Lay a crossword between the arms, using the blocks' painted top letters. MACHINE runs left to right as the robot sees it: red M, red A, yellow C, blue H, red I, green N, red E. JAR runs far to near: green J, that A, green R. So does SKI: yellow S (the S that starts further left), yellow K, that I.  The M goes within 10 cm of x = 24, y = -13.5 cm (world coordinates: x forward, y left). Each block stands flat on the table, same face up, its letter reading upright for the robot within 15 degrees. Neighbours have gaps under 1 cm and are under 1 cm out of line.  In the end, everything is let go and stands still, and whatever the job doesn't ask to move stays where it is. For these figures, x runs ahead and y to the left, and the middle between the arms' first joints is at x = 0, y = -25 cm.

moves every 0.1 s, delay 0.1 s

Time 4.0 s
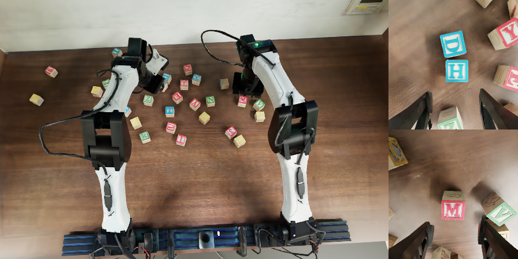C569 R545711364502600498599498484052 L463712378522592532586498448052

L502498502
hold
hold
hold
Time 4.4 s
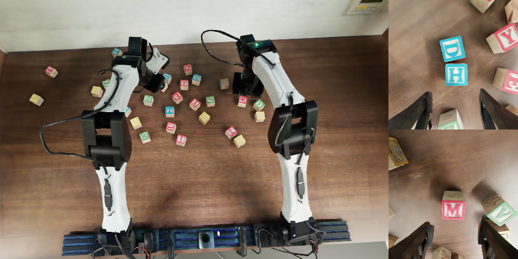C569 R545711364501600498599498484052 L463712378522592533585498448052

hold
L502506502
L504513503
L506519504
L505520504499500501500
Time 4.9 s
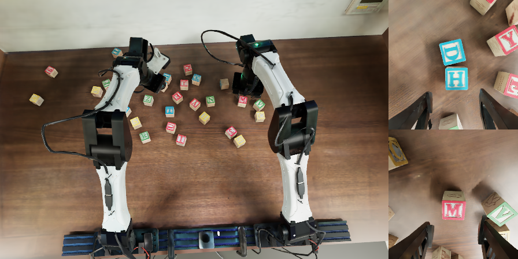C569 R545711364501600498599498484052 L464714380523591534585498447052

L503517503
L502513503
L500506503
L499504504
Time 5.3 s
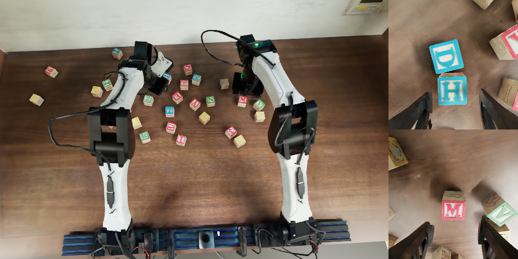C569 R545711364501600498599498484052 L466720380523592532584497446052

L499505505
L500507505
L500509504
L500507504
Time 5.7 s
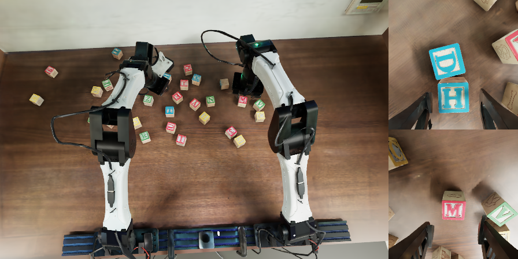C569 R545711364501600498599498484052 L466721381523592532584498446052

L499504503
L498501502
L497500502
L497500502
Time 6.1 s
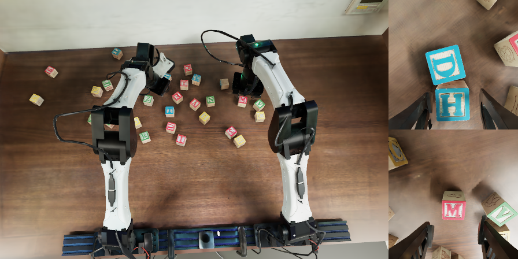C569 R545711364501600498599498484052 L467722382523592532584498446052

L497500502
L498500501
L498501500
L498501500
hold
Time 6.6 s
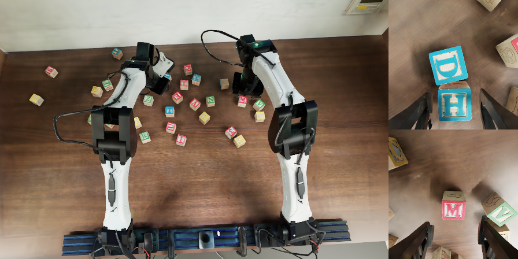C569 R545711364501600498599498484052 L467722382523592533585498447052

hold
hold
hold
L500500500500501500462
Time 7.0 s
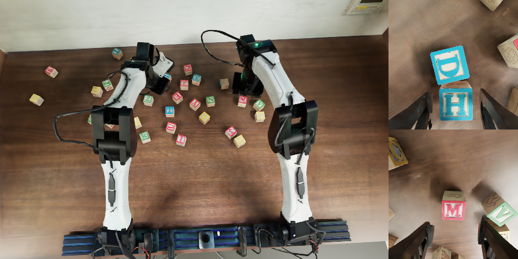C569 R545711364501600498599498484052 L466722382522592533585499447052

L500500500500501500462
L500500500500501500483
L500500500500500500485
L500500500500500500485
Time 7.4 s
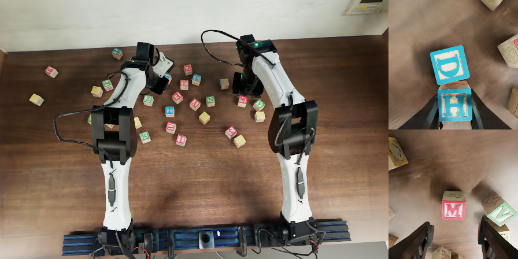C569 R545711364501600498599498484052 L466722382522592533585499447030

L500500500500500500485
L500483500
L500465501
L501453503
L501447506504500499490
L505456493504498499490
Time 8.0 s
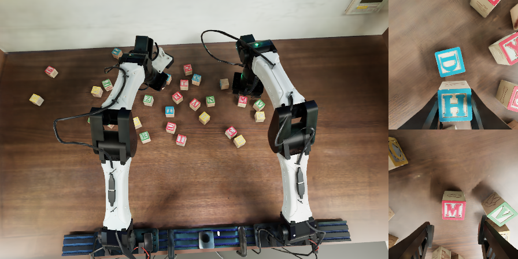C569 R545711364501600498599498484052 L466714382522593530585497447030

L509465482503495499490
L513471468502492500490
L515470462503491500490
L514472459503489500490
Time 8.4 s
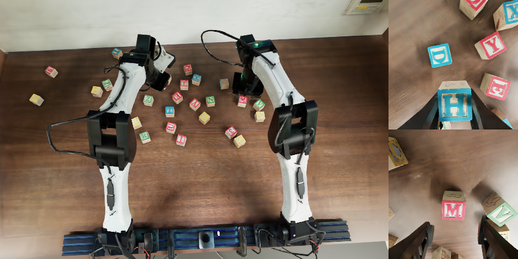C569 R545711364501600498599498484052 L469709376521593531587498450030

L512476458502488500490
L510480458502487500490
L510483458502487500490
L510485458502487500490
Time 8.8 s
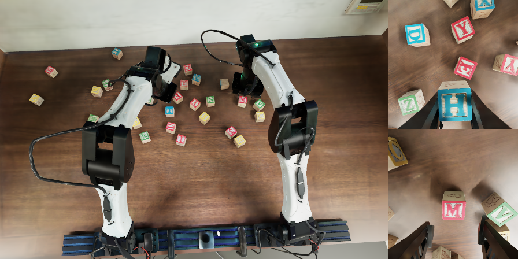C569 R545711364501600498599498484052 L476705362517592534591499459030

L509485458502487500490
L509487458502487500490
L508488458503487500490
L508489458503486500490
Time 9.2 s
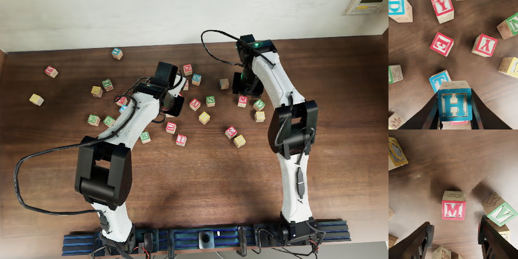C569 R545711364501600498599498484052 L482704349514592536594498467030

L507490458503486500490
L507492459503486500490
L506493459503486500490
L506495459503486500490
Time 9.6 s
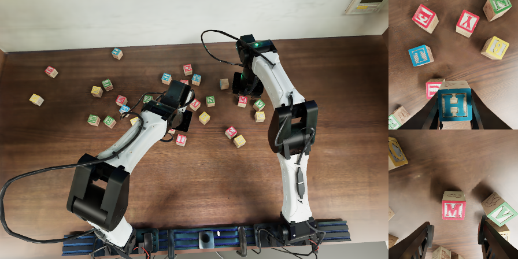C569 R545711364501600498599498484052 L487704335510592537597499476030

L505495460504485499490
L505496460504485499490
L504497461504485499490
L499497474504488500490
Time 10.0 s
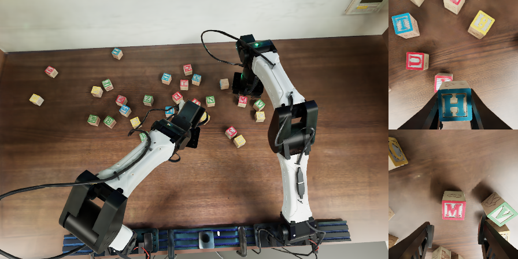C569 R545711364501600498599498484052 L492704322507592539599499485030

L497497476504487500490
L496498476504487500490
L495498479503490500490
L490504486502490500490
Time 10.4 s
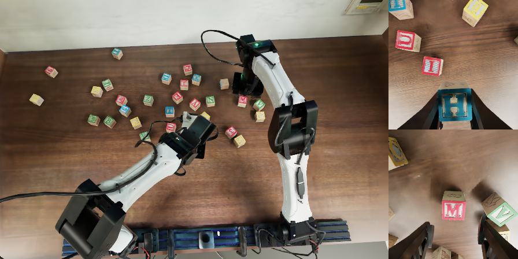C569 R545711364501600498599498484052 L495704317504591541600499492030

L486509491501490501490
L487511491500491501490
L490509493500493501490
L490510493500494501490
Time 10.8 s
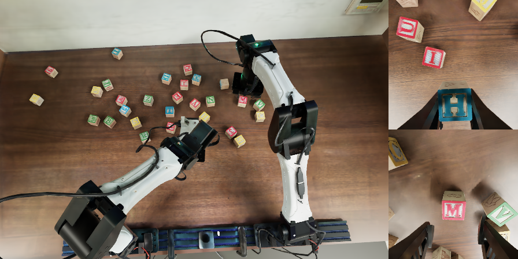C569 R545711364501600498599498484052 L494706315502591541600498501030

L490513493500495502490
L489515492499496502490
L489515492498496503490
L489514492498496503490
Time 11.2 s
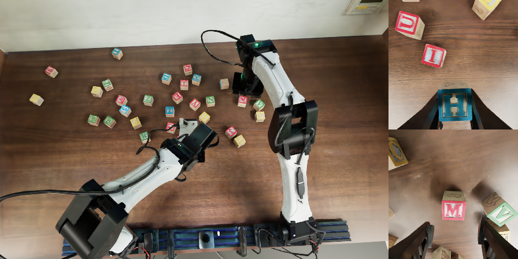C569 R545711364501600498599498484052 L494708314501591541600497504030

L490512493499496503490
L490509493499497502490
L490507494500498502490
L491506494
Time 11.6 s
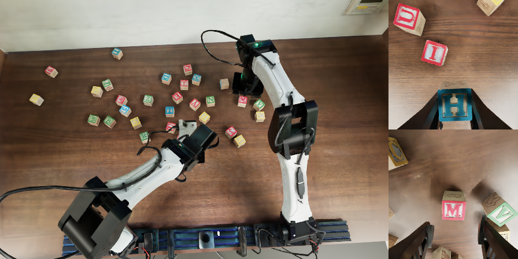C569 R545711364501600498599498484052 L493710314500592539600497506030

L490505494500498503490
L491505494500498503490
L493503496
L495500497
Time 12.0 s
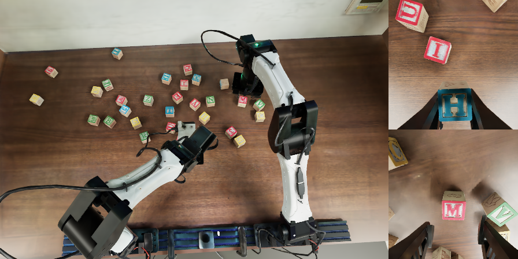C569 R545711364501600498599498484052 L492712313498592539600499507030

L497498499
L499497500
L500497500
L501497500
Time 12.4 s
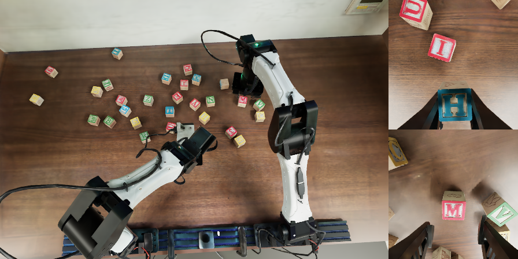C569 R545711364501600498599498484052 L491712312497592539600500508030

L501497500
hold
hold
hold
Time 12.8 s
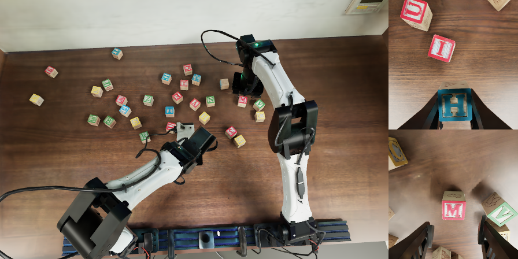C569 R545711364501600498599498484052 L491712312497592540600500508030

hold
R499506500500502500500 L501506499
R498512500500503500500 L502511499
R499517498499503500500 L501517498
R500522493497503500500 L500519498
R501523490495503499500 L499520498
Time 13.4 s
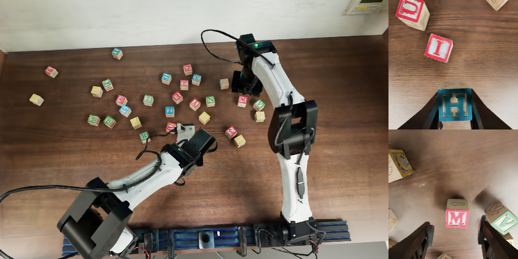C569 R544713367500600502598500483052 L492713312499591541600498507030

R501521489495502499500 L499520498498501502490
R501516490496502499500 L499517498498501502490
R501515491496502499500 L498516498497501502490
R500515491496502499500 L499517499497500502490
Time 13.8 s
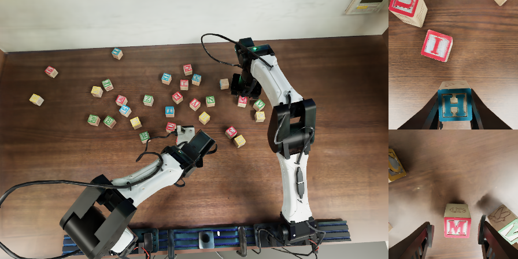C569 R544716367501600501598500482052 L492716312499591541600498507030

R500517492496502500500 L499519499498501502490
R500518491496501499500 L499519498498501502490
R501516490496501499500 L498516498497501502490
R501512489496501499500 L498512498497501502490
